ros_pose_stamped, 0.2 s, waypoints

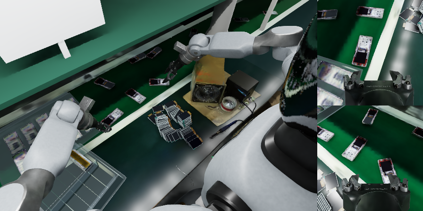R 640 -297 108, 44 35 -83, 63 -78 1, 77. L 590 139 95, 20 -40 -89, -93 -36 -5, 76. Camera 41 274 901, 46 -41 -79, -66 -75 0
right_pose: {position: {x: 0.6395, y: -0.2971, z: 0.1081}, orientation: {x: -0.901, y: -0.321, z: -0.277, w: 0.095}}
right_gripper: {position: 0.0766}
left_pose: {position: {x: 0.5903, y: 0.1394, z: 0.0955}, orientation: {x: 0.799, y: -0.555, z: 0.202, w: 0.112}}
left_gripper: {position: 0.0764}

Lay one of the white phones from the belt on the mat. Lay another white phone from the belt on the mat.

right_pose: {position: {x: 0.6621, y: -0.3164, z: 0.0824}, orientation: {x: -0.900, y: -0.333, z: -0.263, w: 0.096}}
left_pose: {position: {x: 0.6199, y: 0.1327, z: 0.0826}, orientation: {x: 0.787, y: -0.582, z: 0.175, w: 0.107}}
left_gripper: {position: 0.0755}
